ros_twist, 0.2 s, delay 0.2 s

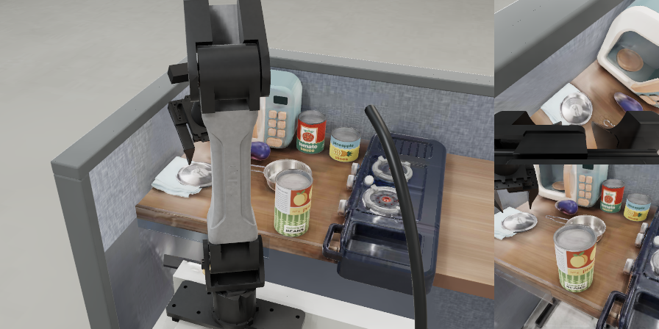R 308 178 67, 37 41 -83, 72 -70 -2, 61. Camera -505 -198 629, 79 28 -55, 33 -94 0

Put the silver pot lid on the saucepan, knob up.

twist: {linear: {x: 0.011, y: 0.017, z: -0.032}, angular: {x: 0.00, y: 0.01, z: -0.04}}
gripper: {position: 0.023}
